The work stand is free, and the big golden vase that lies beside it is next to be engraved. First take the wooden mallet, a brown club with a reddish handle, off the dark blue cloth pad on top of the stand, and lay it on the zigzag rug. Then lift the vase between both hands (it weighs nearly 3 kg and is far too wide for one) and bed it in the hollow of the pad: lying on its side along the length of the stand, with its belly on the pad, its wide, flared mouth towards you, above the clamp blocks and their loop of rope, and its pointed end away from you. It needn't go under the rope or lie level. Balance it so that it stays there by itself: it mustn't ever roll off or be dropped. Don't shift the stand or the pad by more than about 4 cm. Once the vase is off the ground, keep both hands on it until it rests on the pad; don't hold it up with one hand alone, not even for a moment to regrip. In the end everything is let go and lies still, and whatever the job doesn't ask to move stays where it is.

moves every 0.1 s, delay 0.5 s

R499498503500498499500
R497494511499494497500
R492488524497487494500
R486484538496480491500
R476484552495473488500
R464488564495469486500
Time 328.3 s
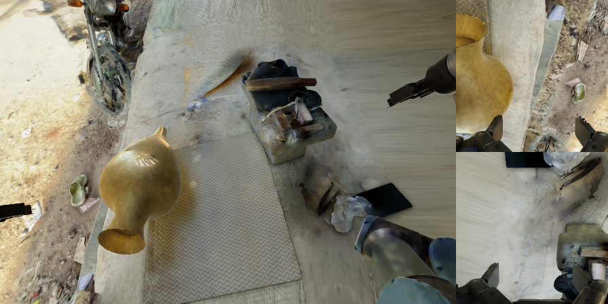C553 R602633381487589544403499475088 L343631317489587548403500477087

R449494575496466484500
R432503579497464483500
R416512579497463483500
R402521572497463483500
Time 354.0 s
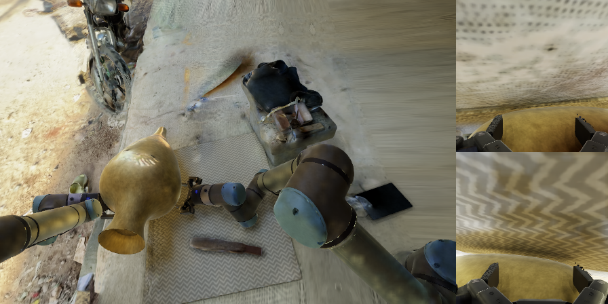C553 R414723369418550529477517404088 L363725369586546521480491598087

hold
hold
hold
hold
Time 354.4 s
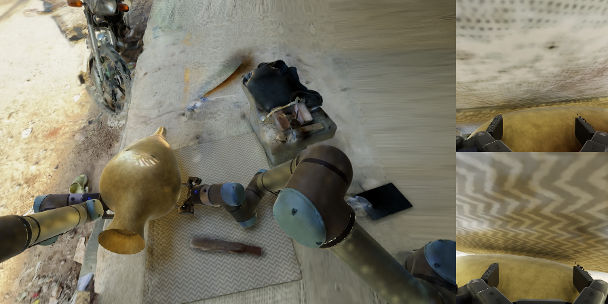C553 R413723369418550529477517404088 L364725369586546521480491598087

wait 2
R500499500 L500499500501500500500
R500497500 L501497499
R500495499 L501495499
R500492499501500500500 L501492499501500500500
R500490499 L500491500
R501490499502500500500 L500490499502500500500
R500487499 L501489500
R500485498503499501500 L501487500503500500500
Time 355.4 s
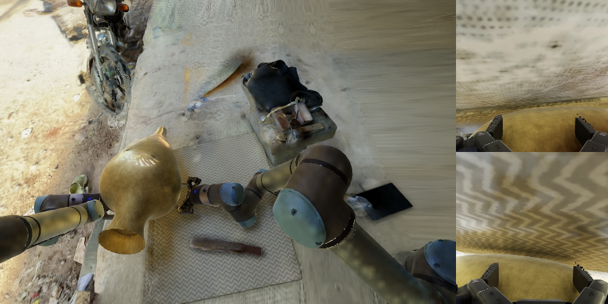C553 R413723369418550529477517404088 L365725368586545522481491598087

R499482499503499502500 L501485501503500500500
R499482498503499502500 L502485500503500500500
R499481499503500501500 L502484501503500500500
R499481498503500501500 L502485500503500500500
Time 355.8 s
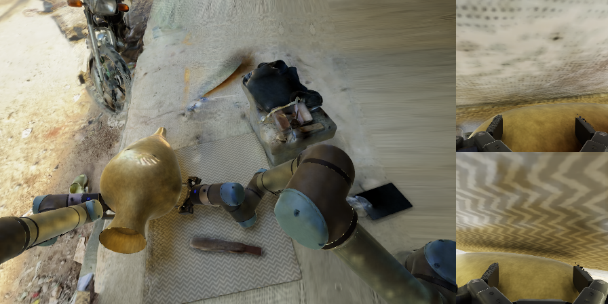C553 R414722369419551530476518405088 L365723368586545522480490598087

R499482499503500501500 L502485501503500500500
R499483499502499501500 L503486501503500500500
R499485500 L502489501
R499489499 L502492501
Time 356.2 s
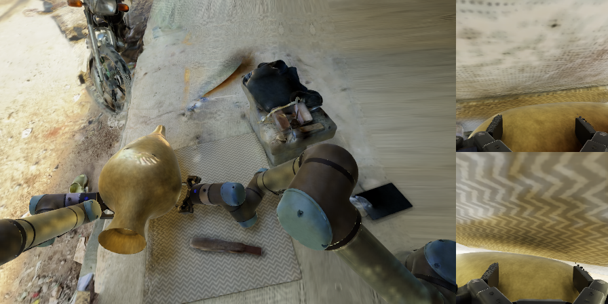C553 R414719368419550530477520405088 L365720367586545523480488597087

R498492499 L502495501
R498492500 L502495502
R498492500 L502495502
R498492500 L502495502
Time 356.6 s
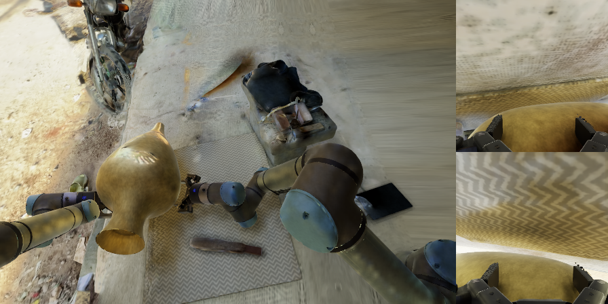C553 R415715368419549531477522405088 L365716367586545524480486597087

R498492500 L502495502
R498492500 L502495502
R498492500 L502495502
R498492500 L502495502
R498492500 L502495502
R498492500 L502495502
R498492500 L502495502
R498490500 L502494501
R498489499502500502500 L502493501
R499487499 L502490501502500499500
R499486499503500502500 L503489501
R499484499 L503487501503500499500
R499482499503499501500 L503486501503501500500
R499481499503499501500 L503485501504501500500
R499482499503499501500 L503484501504501500500
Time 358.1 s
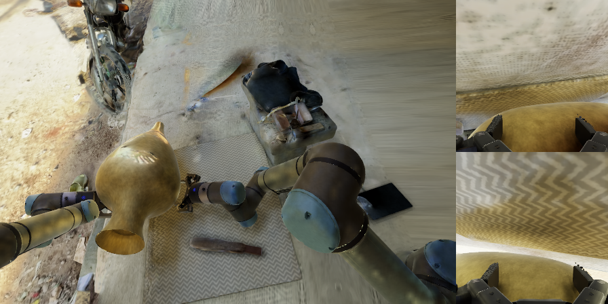C553 R415714368419549532477522405088 L365716367586545524480485597087

R499482499503499501500 L503485502504500500500
R500482499503499501500 L504484501503500499500
R500482498503499501500 L504485501
R500482498503500501500 L504484501503500499500
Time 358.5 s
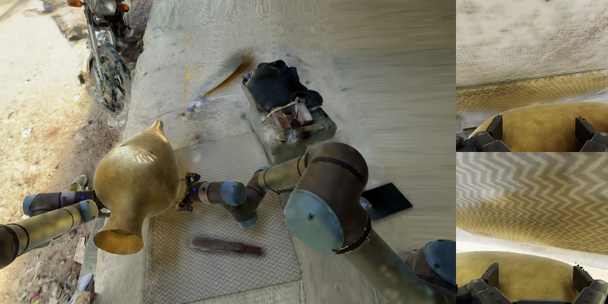C553 R415712368419548533477524406088 L366713367586545525480484597087

R500482499503500501500 L504485501503500500500
R500482499503500501500 L504485501504500500500
R500482499503499501500 L504485501503501500500
R500482499503499501500 L504485501503501500500
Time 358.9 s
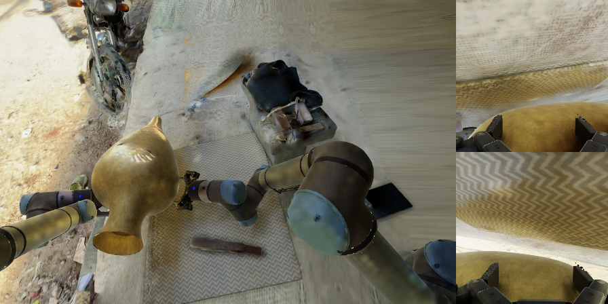C553 R416708368419547534477527406088 L366709367586544527480481596087

R500482499503499502500 L504484501503501500500
R500482499503500502500 L504484502504500500500
R500482499503500502500 L504485502503500499500
R500481499503500501500 L504485501503500499500
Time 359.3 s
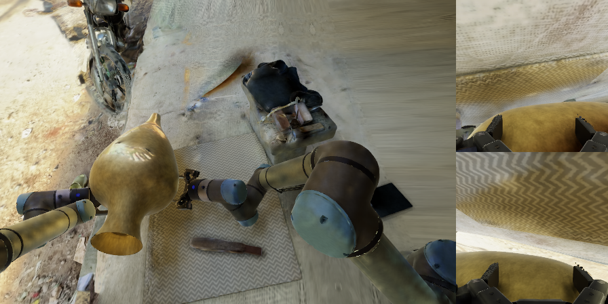C553 R416704367419547535477529407088 L367705367586543528480478596087

R500482499503499501500 L504485501
R501482500503499501500 L504484501503501500500
R501483500503499501500 L505485502503501500500
R501482499503499501500 L505484502504501500500
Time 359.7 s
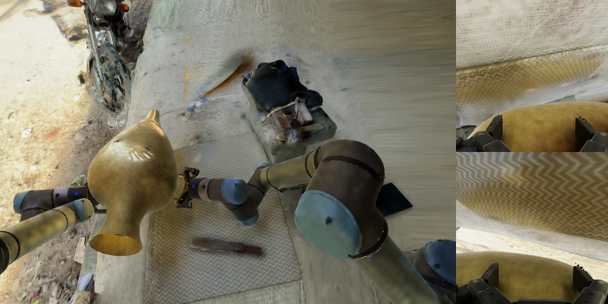C553 R417701367419545536477531408088 L367702367585543529480476595087

R501482499 L505484502504500500500
R501482499503499501500 L505484501503500499500
R501483500 L505484501
R501483500503500501500 L505484502503501499500
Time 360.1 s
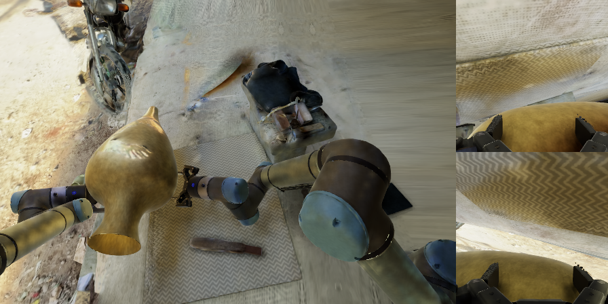C553 R418697367418544537477534409088 L368698367586542529480474595087

R501483500 L505484502503501500500
R501483499503500501500 L505484502504501500500
R501482499503499501500 L505484502503500500500
R501482500503499501500 L505485502503500500500
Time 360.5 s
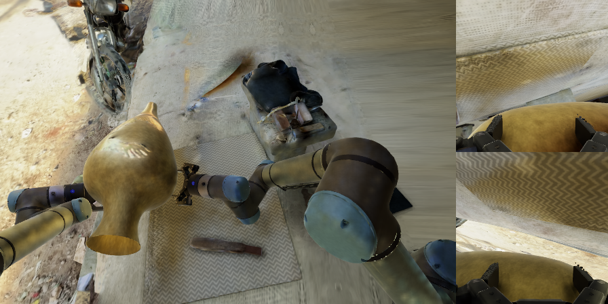C553 R419693368418544538477536409088 L369694367585542531480471594087

R501482499502499502500 L505485501
R501483499502499501500 L505485501503501499500
R500487499 L504488501
R499490499 L503492501
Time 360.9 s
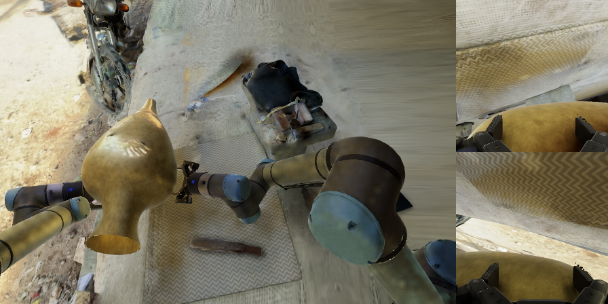C553 R420690368419543539477538410088 L370691367586541531481469593087

R499493499 L502494501
R499493499 L502494501
R499493499 L502494501
R498492499 L502494501
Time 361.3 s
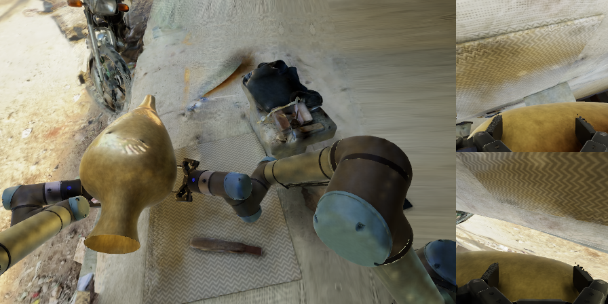C553 R420686368418542540477539411088 L371687367585541532480468593087

R498492499 L502494501
R499493499 L502494501
R499492499 L502494501
R498492499 L502494501
R498492499 L502494501
R498493499 L502494501
R498493499 L502494501
R499491499 L502493501
R499490499 L503492501
R500488499502500502500 L503489501
R500487499 L504488502502500500500
R501485500503499502500 L505486502
R501483499 L505485502503500500500
R502483499 L505485501503501500500
R502483499502500501500 L505485502503501500500
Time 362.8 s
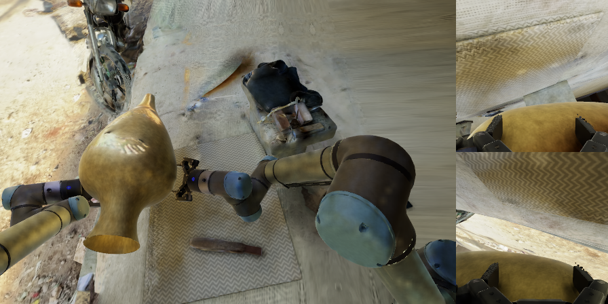C553 R421686368418542540477540411088 L371687367586540532480467593087

R502484500 L506485502
R502483500503500501500 L506484502503500499500
R502482500 L506484502503500499500
R503483499 L506485502503500499500
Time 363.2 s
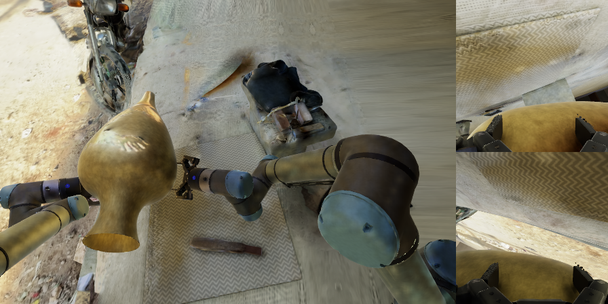C553 R421683369418540541477541412088 L372683368585540533480466592087

R503484500 L506485501
R503484500502499501500 L506484502503501500500
R502484500 L506484502
R503483500 L506484502
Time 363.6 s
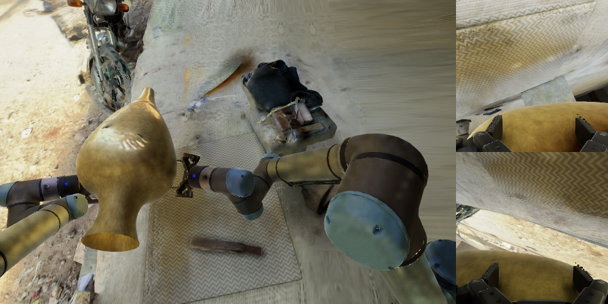C553 R423679369418540542476543413088 L373680368585540534480464591087

R503483500502499501500 L506485502
R503483500 L506484502502500500500
R503484500 L506485502
R503484499502500501500 L506484502503500500500
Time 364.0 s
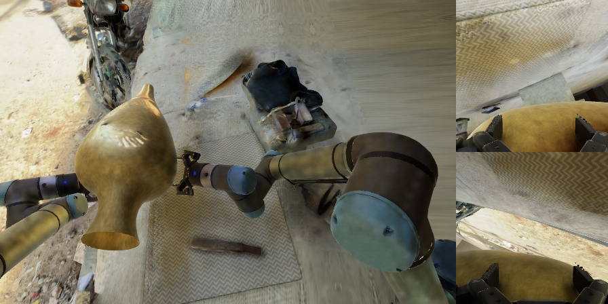C553 R424676369418539542476544413088 L375677369585539535480463591087

R503485499 L507486501
R503484500 L507485502
R503484500 L507485502
R503484500 L507485502
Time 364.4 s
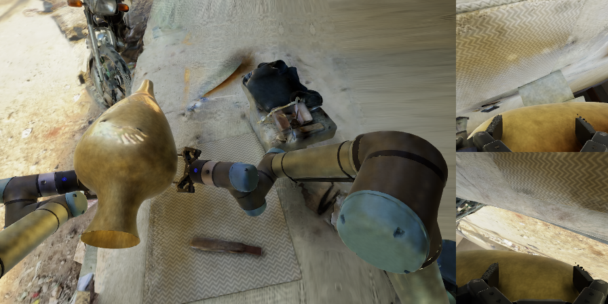C553 R425672370418539542477545414088 L376673369585539535480462590087

R504484500 L507485502
R504484500 L507485502502501500500
R504484500502499501500 L508485502
R504485500 L507486502
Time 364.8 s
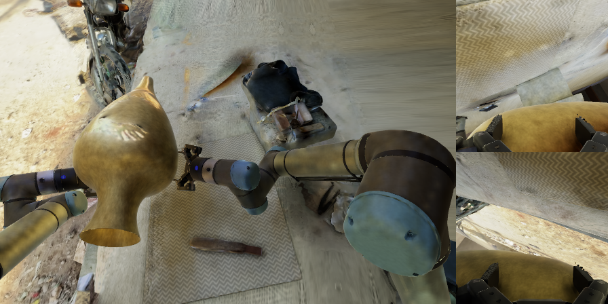C553 R427669370418538543476546414088 L378670370585538536480461590087

R504484500 L508485502
R504484500 L507485502
R504485500 L507485502
R505485500 L508485502
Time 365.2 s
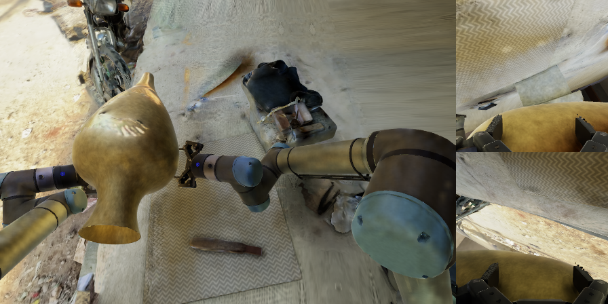C553 R429666371418538543476546414088 L379667371585538536480461590087

R505485501 L508485503
R505485501 L508485503
R504486501 L507486503
R505486500 L508486502
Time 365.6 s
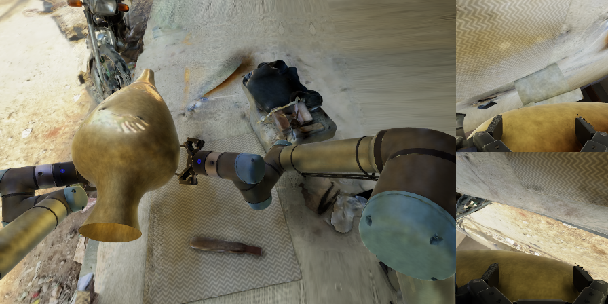C553 R430662372418538543476547415088 L381663371585539535480461590087

R505485500 L508486502
R505485501 L508486502
R505485501 L508486503
R505486502 L508486503
